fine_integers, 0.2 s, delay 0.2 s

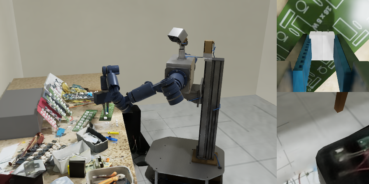R 648 -414 -162, 76 -1 -65, 0 -100 1, 92. L 547 266 34, 0 -1 -100, -59 -81 1, 18. Base. Head 53 43. Camera -172 1953 851, 26 -90 -34, -96 -28 0
64821,-41366,-16179,28409,38,13114,9187,54730,26638,3387,29813,-9683,2,1756,0,0,0,9256,7501

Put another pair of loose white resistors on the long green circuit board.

64821,-41379,-16175,28401,37,13137,9079,54865,26685,2286,29814,-9675,73,248,0,0,6,9242,7491
